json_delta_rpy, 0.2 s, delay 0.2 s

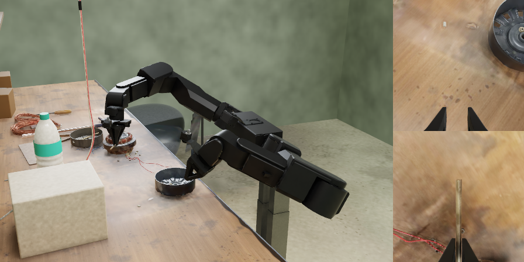R 614 -165 94, 11 13 -99, 86 -51 3, 5. L 473 306 142, 41 -49 -77, -77 -64 -1, 18. Base. Camera 883 1510 750, -32 -88 -34, -94 34 0

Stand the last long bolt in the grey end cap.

{"right": {"position": {"x": 8.2, "y": -11.2, "z": 5.9}, "rotation": {"roll": 0.2, "pitch": 0.3, "yaw": -2.5}, "grip": 0.00}, "base": {"forward": 0.0, "left": 0.0, "turn_left": -0.1}}
